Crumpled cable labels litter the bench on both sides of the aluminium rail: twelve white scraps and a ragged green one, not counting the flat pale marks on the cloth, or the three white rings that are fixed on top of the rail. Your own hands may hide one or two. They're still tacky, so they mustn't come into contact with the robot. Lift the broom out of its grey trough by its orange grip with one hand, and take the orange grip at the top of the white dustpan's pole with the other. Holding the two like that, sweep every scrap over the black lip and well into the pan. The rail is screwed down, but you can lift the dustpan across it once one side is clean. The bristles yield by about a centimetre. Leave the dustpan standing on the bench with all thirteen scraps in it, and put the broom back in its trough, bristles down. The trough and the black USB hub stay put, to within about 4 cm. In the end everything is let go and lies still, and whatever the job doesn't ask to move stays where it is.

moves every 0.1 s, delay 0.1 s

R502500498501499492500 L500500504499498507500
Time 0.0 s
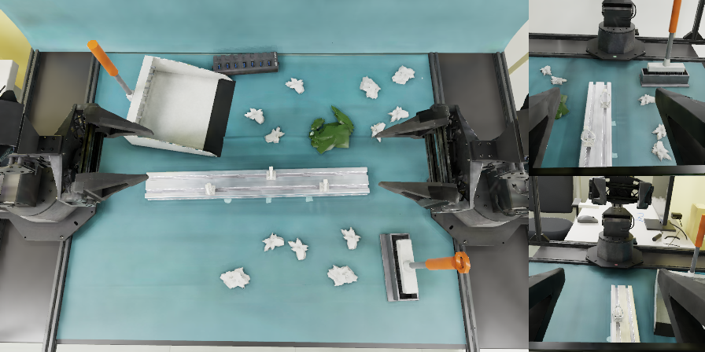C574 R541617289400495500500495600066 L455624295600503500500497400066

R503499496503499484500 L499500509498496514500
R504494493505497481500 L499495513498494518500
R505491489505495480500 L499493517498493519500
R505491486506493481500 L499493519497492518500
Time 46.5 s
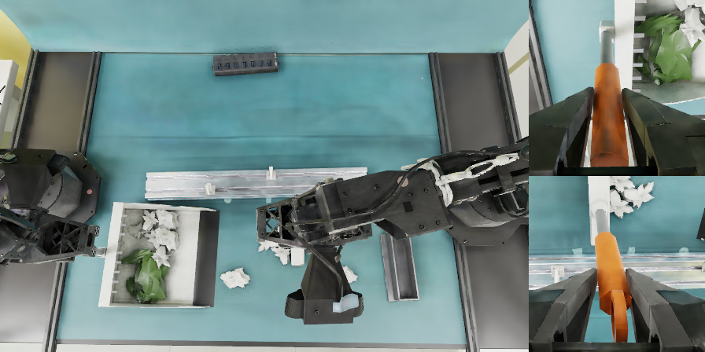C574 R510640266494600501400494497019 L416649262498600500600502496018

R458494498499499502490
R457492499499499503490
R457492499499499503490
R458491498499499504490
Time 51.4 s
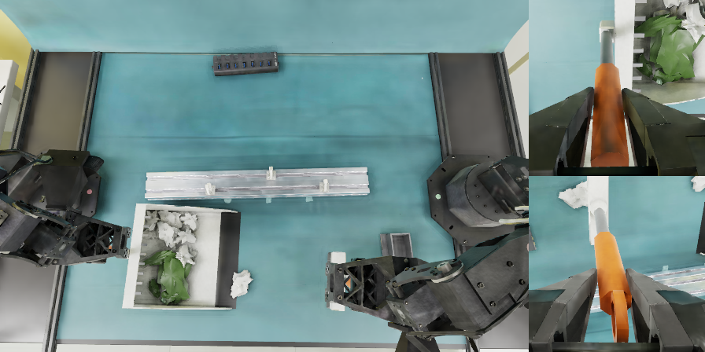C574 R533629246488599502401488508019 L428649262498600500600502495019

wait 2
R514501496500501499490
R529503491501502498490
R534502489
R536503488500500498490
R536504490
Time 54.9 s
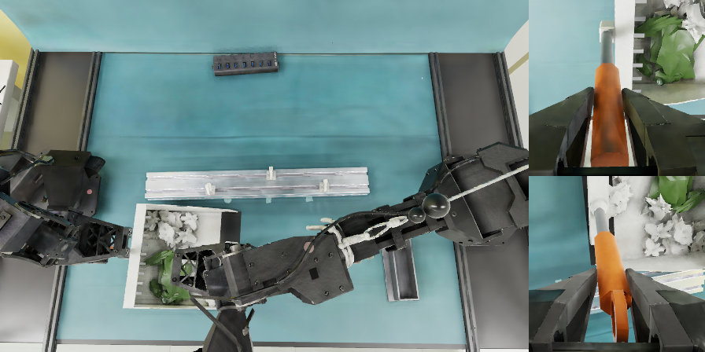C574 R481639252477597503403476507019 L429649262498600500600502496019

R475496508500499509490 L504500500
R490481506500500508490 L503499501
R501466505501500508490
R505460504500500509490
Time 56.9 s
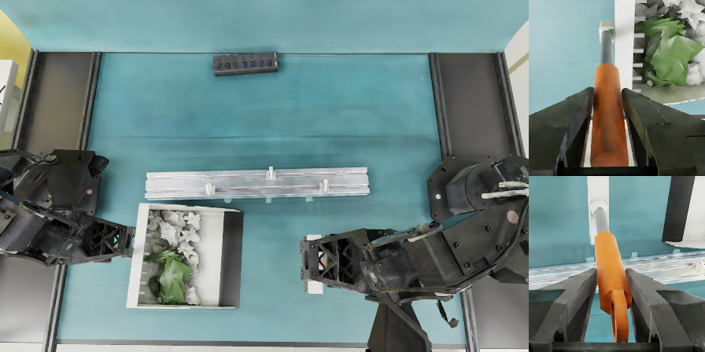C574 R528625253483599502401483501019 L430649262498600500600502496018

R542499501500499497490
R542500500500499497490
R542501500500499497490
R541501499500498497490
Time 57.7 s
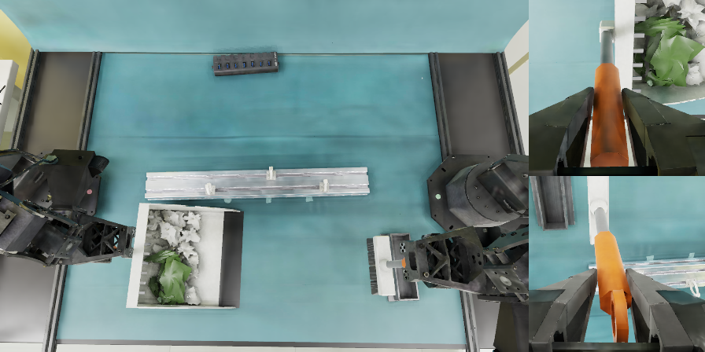C574 R557623253487599500401487498019 L430649262498600500600502496018

R521504500501499497490
R522504499501499497490
R520504498
R516504499
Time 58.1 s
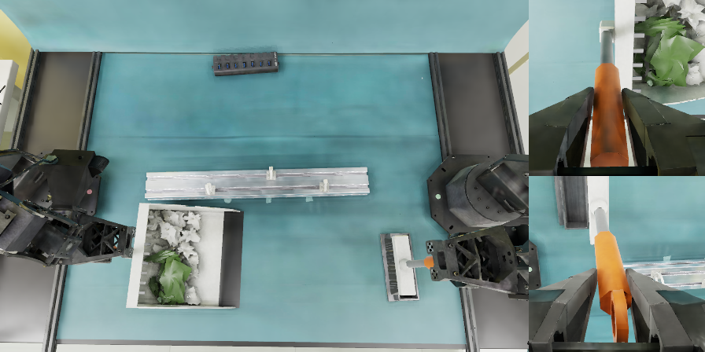C574 R564623253489599500401489498019 L430649262498600500600502496018

R512504499
R509504499
R505504498
R502507498 L499501499
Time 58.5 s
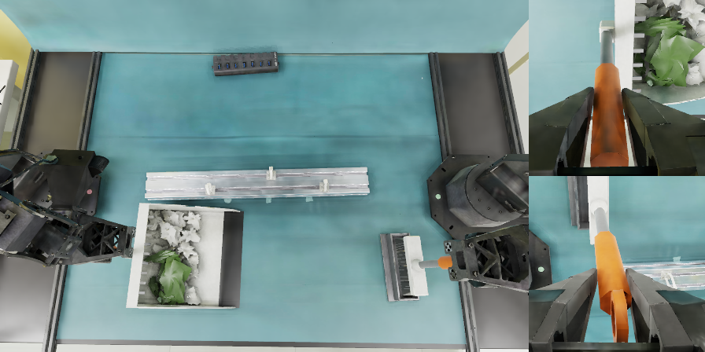C574 R569623253489599499401489498019 L430649262498600500600502496018

R502510498 L500502500
R501511498 L500503500
R501510498 L499504500
R500508499 L499504501
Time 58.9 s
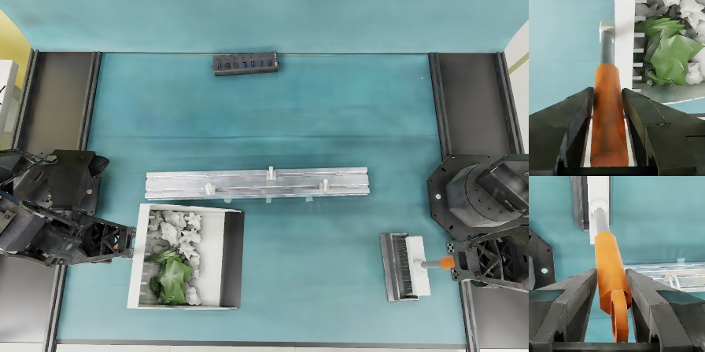C574 R570625253489599500401489498019 L430649261499600499600501496018

R499506499 L498504501
R498505498 L498503501
R498504498 L497504501
R498504498 L498503501
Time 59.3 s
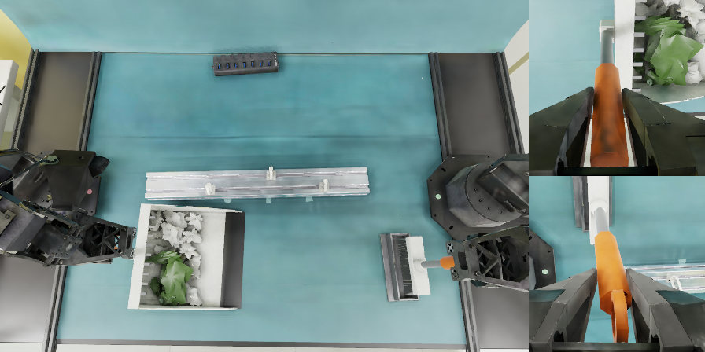C574 R570626253489599499401489498019 L430649261499600499600501496018

R498503498 L498503501
R498503499 L498503501
L499502501
hold
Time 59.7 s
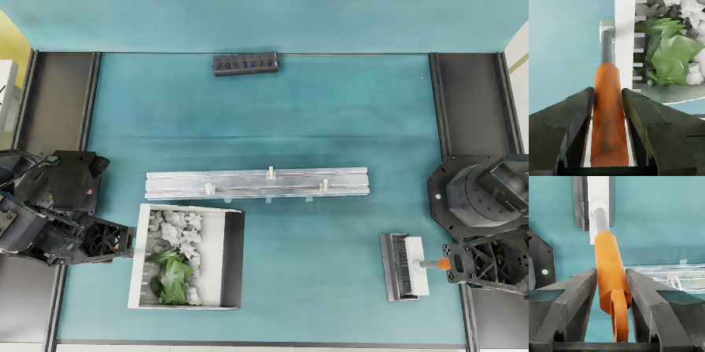C574 R569627253490600501401490497019 L430650262499600499600501496018

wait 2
R501503500500500499490
R501506500
R502508499500499499490
R502506499
R501505499
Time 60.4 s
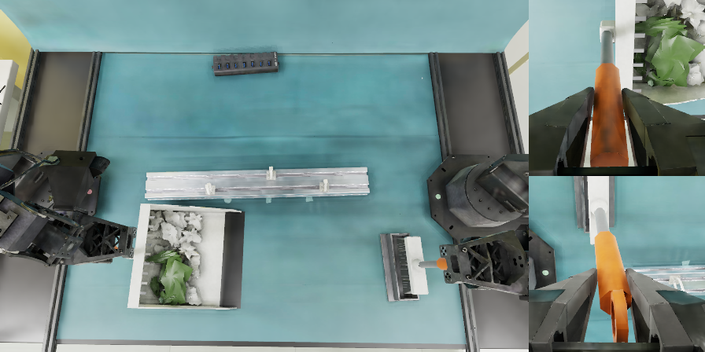C574 R570629253491600501400491497019 L430650262499600499600501496018

R501507499
R500508500
R500508500
R501507500
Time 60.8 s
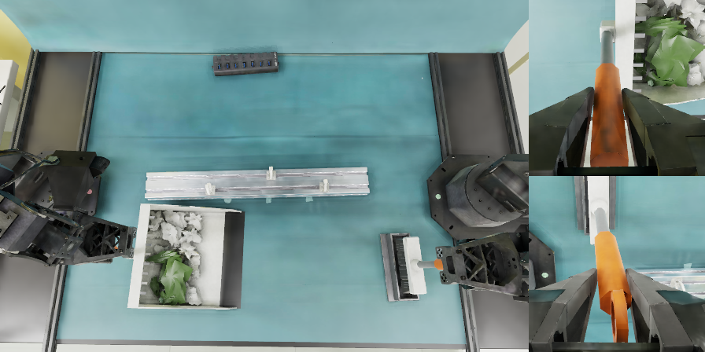C574 R570632253491600501400492497019 L430650262499600499600501496018

R501505500
R501505500
R500506499
R501508500
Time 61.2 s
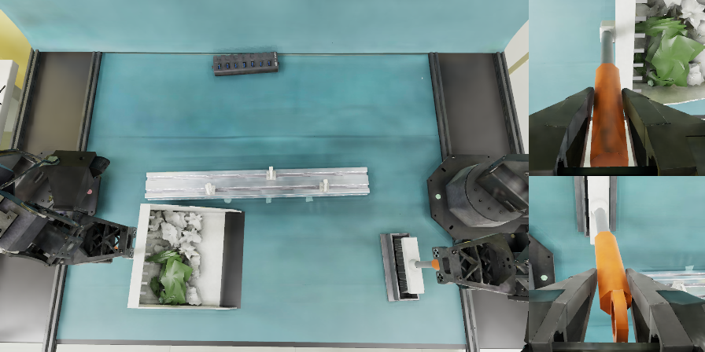C574 R570634253491600501400491496019 L430650262499600499600501496018

R501508500
R501508500
R501505499
R501505499
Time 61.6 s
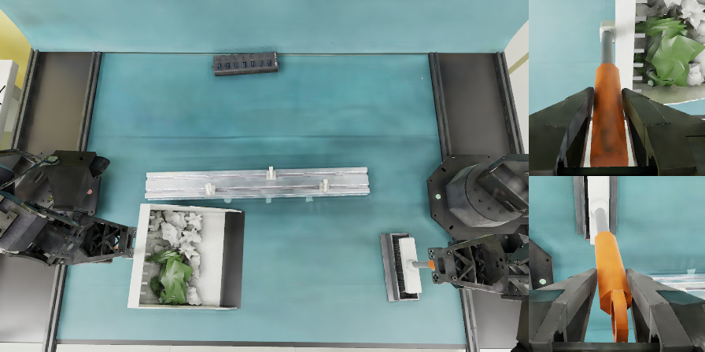C574 R570637253491600501400492496019 L430650262499600499600501496018

R501506499
R501507499
R501508500
R501508499
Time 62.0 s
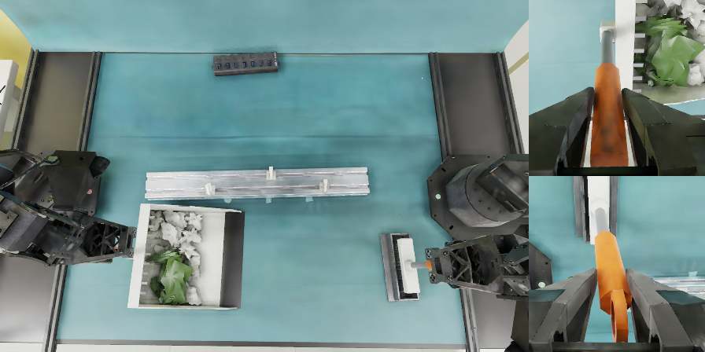C574 R570639253491600501400492496019 L430650262499600499600501496018

R501506499
R501503499
hold
hold
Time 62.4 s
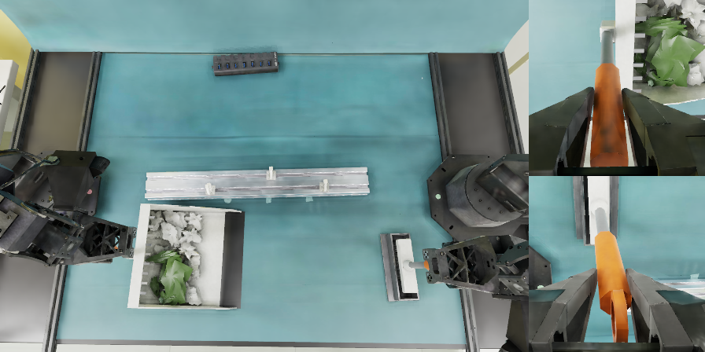C574 R570641253491600501400491496019 L430650262499600499600501496018

hold
R501500499500500500521 L500500500500500500522
R500500500500500499521 L500500500500500500522
R500500500500500499517 L500499500500500500518
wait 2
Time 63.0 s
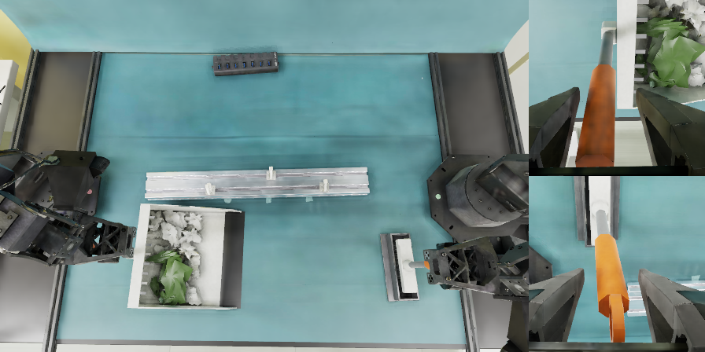C574 R570641252492600501400492497038 L430650262498600500600502496039

hold
hold
R499480500500500500527 L501479499500500499527
R499460500500500500527 L501459499500500499527
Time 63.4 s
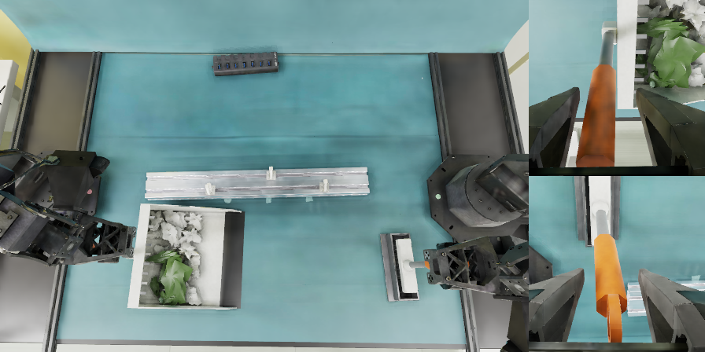C574 R570639252492600501400492496049 L430649262498600500600502496049

R499444500500500501516 L502444499500500499516
R499439500 L501439499
R499459500 L501458499
R499480499 L501479499
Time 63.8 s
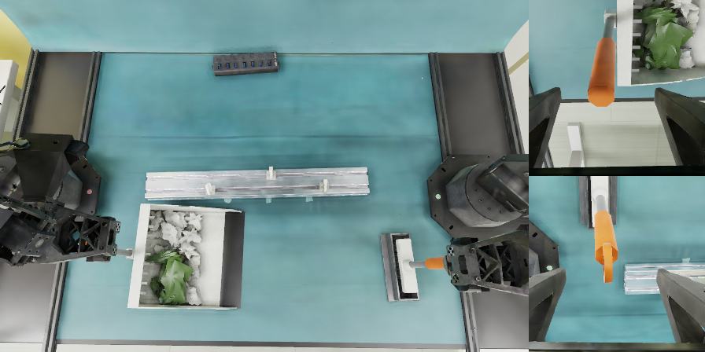C574 R571622253492600501400492497064 L430631262498600501600502495065

R498494500 L501493499
R498497500 L501497499
R498497499 L502497498
R498497499 L501498499
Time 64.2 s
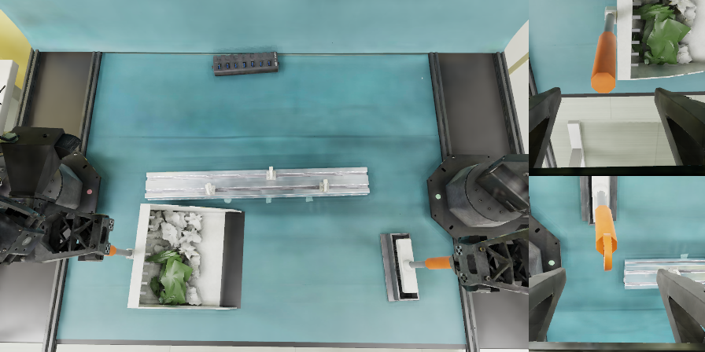C574 R570621253492600501400492497064 L430630262498600500600502495065

R499498500 L500499499
hold
hold
hold
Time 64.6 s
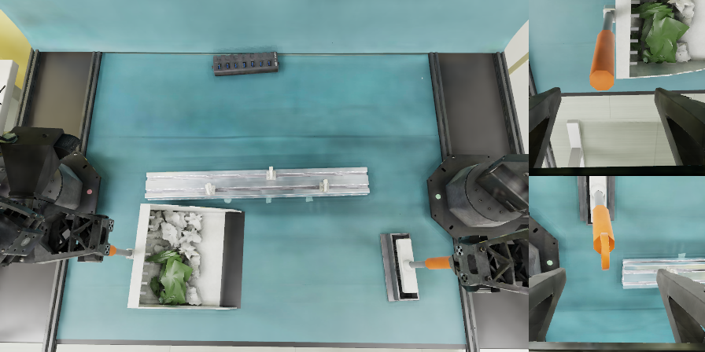C574 R570620253492600501400492497064 L430630262499600500600501495065

hold
hold
hold
hold
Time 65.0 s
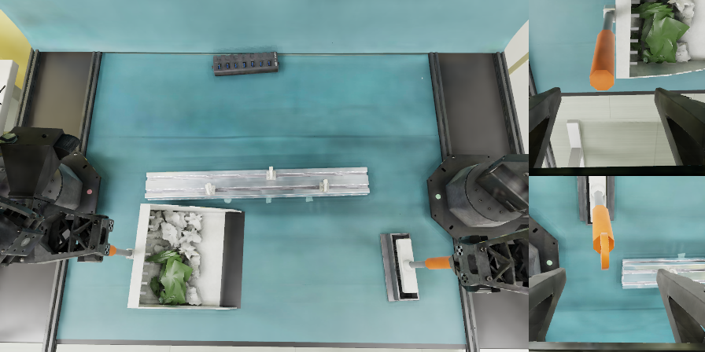C574 R570620253492600501400492497064 L430630262499600500600501495065

hold
hold
hold
hold
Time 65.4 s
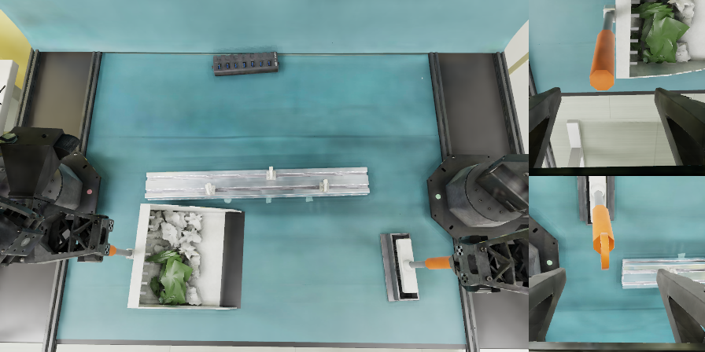C574 R570620253492600501400492497064 L430630262499600500600501495065

hold
hold
hold
hold
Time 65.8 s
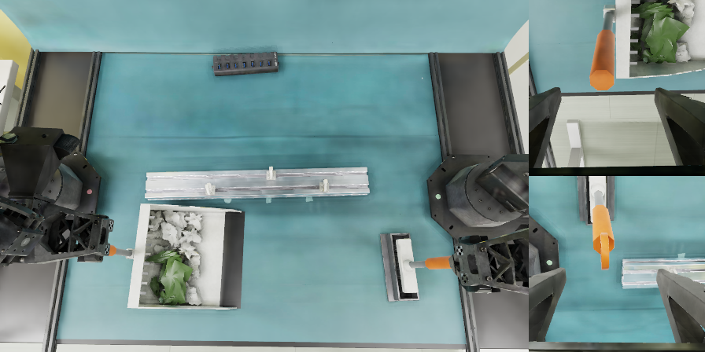C574 R570620253492600501400492497064 L430630262499600500600501495065

done
